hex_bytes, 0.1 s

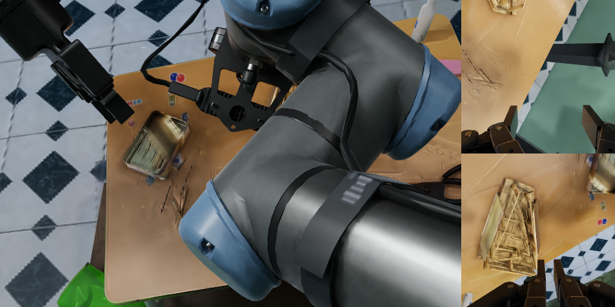R -40 524 405, -10 91 41, -91 -25 33, 10. L -219 507 348, 52 71 -48, 50 -71 -50, 65. Camera 727, -14 87 48, 99 16 0

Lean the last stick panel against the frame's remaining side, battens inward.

done
